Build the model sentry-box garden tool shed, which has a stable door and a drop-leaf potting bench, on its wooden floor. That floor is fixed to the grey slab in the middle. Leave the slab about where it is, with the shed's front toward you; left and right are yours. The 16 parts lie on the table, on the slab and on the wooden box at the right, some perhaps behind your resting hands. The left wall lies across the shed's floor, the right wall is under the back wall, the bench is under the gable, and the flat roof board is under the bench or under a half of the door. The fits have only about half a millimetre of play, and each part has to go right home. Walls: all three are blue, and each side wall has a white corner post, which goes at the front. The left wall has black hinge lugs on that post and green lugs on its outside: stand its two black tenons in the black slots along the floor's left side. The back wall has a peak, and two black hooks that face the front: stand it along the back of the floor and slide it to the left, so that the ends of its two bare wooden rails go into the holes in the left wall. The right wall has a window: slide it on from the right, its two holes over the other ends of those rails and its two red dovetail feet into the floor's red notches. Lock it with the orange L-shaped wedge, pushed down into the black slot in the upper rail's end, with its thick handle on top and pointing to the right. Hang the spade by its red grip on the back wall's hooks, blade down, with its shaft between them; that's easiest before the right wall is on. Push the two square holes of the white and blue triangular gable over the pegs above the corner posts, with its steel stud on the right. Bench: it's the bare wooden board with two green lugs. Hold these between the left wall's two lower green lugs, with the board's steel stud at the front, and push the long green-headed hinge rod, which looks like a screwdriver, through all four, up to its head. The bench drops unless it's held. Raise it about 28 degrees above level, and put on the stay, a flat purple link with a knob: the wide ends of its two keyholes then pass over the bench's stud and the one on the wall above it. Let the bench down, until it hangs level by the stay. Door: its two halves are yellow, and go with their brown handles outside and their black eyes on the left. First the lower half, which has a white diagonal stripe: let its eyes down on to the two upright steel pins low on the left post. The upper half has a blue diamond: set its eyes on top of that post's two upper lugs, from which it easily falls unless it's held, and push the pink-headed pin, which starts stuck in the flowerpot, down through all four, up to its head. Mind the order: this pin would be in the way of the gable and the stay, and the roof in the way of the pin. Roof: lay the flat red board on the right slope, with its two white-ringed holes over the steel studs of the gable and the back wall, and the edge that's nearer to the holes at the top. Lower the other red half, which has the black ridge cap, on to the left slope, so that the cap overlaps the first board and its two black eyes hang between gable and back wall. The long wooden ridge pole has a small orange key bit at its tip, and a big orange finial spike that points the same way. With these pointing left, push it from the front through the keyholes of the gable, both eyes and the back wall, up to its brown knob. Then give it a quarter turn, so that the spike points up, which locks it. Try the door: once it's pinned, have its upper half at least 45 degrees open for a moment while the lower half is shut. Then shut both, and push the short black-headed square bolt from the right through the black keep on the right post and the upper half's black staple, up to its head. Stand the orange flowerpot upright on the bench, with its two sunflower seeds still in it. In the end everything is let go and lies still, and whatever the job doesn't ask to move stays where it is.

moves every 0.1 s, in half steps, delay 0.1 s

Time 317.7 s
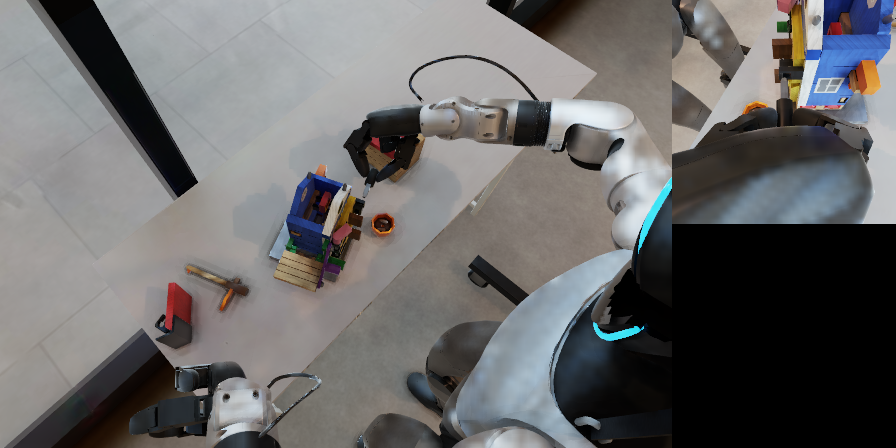C565 R514649339471573438408495538013e582612331 L449637248404500472501600497042e489582224

R496500501
R496498501
R497498503
R497498500
R497496500
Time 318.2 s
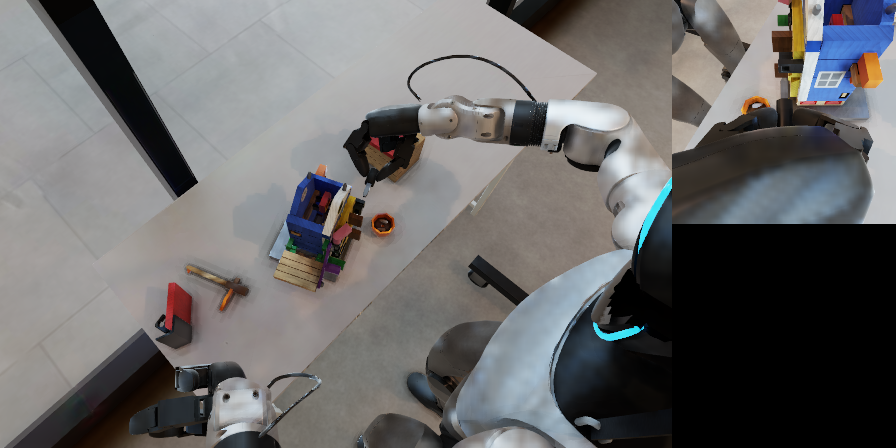C565 R514649339472574438407496537013e582612331 L449637248404500472501600497042e489582224

hold
hold
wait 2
R497500497503500497492
R497500494504502496492
R496502487503502494492
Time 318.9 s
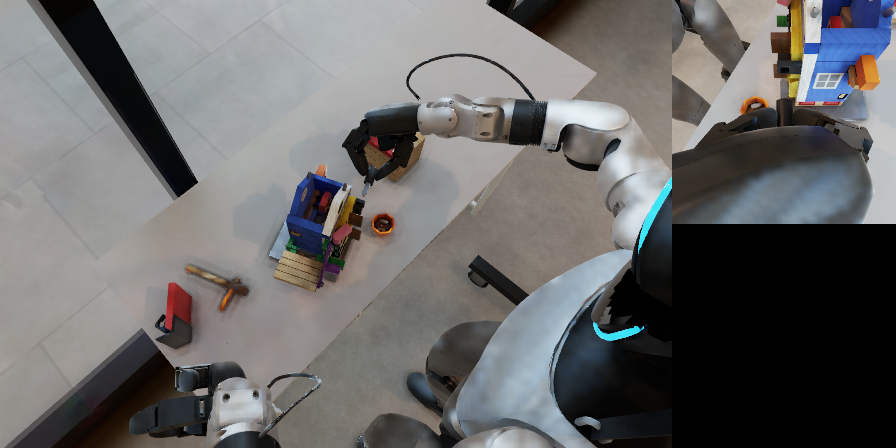C565 R513649340472574439407495537013e581612331 L449637248404500472501600497042e489582224

R495500483
R496500487
R496500487
R496500490
R496500490
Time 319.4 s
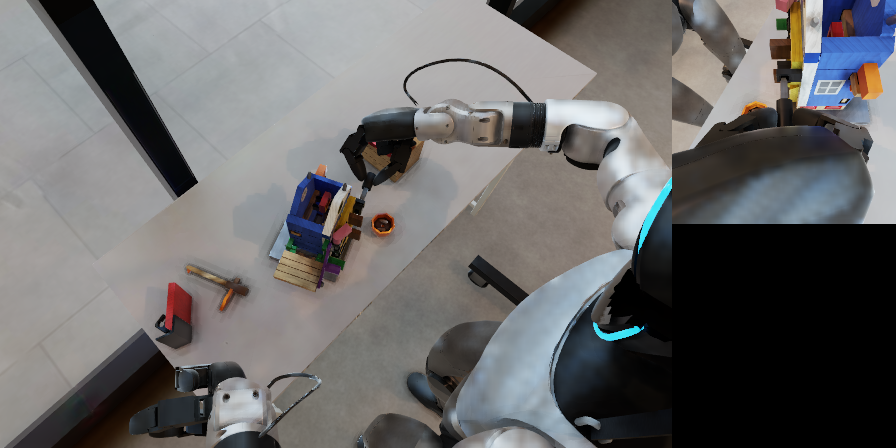C565 R512649337473576440407497537013e581612332 L449637248404500472501600497042e489582224

R496500490
R495500486
R495500483
R495500486
R495500486
